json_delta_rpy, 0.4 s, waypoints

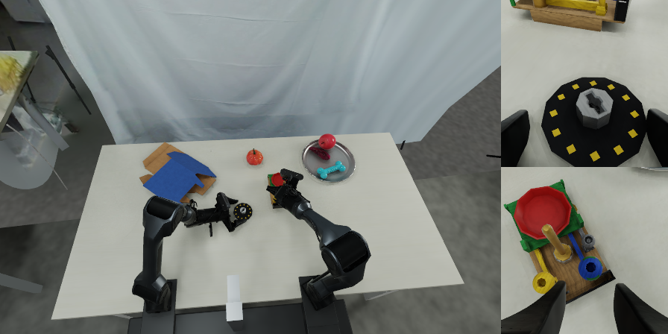R 330 -199 137, 46 -21 -86, -42 -91 0, 36. L 321 -3 12, 32 -82 -47, -93 -37 1, 90. Camera -149 -11 1054, 56 -4 -83, -3 -100 3

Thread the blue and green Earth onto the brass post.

{"right": {"position": {"x": 24.5, "y": -12.5, "z": -45.7}, "rotation": {"roll": -0.3, "pitch": 0.4, "yaw": -1.2}, "grip": 0.37}, "left": {"position": {"x": 0.3, "y": -0.1, "z": 0.1}, "rotation": {"roll": 0.0, "pitch": 0.0, "yaw": 0.1}}}
